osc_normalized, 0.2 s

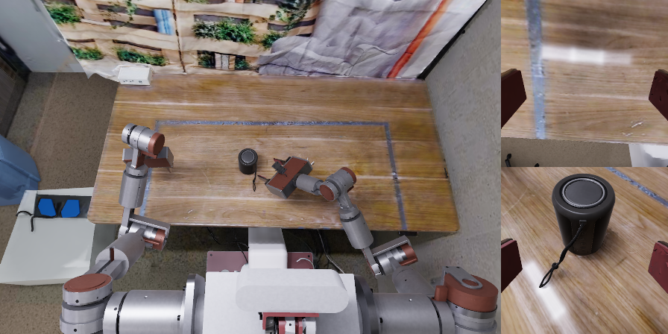R 496 -11 133, 51 57 -64, 75 -66 1, 84. L 491 412 128, 3 -1 -100, 6 -100 1, 84. Camera 27 60 1254, 39 0 -92, 1 -100 0

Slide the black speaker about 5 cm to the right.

[0.000, 0.000, 0.000, 0.000, 0.000, 0.000, -1.00, 0.123, -0.281, -0.009, -0.011, -0.001, 0.047, -1.00]
